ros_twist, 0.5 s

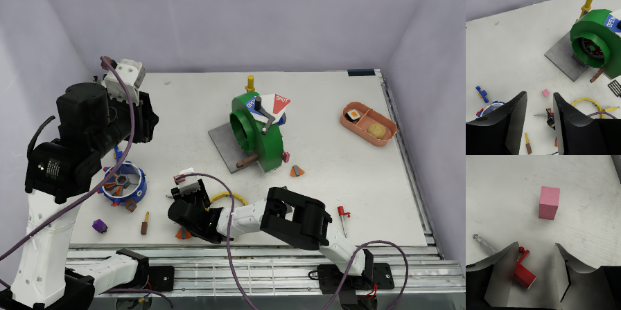R 262 170 29, 89 29 -34, 33 -94 5, 43. L 264 212 417, 86 -30 -41, -33 -95 0, 31. Camera -165 18 971, 51 2 -86, -1 -100 -2

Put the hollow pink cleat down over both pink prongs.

right_twist: {linear: {x: 0.001, y: 0.001, z: -0.005}, angular: {x: 0.00, y: 0.01, z: 0.00}}
right_gripper: {position: 0.043}
left_twist: {linear: {x: 0.000, y: 0.000, z: 0.000}, angular: {x: 0.00, y: 0.00, z: 0.00}}
left_gripper: {position: 0.032}
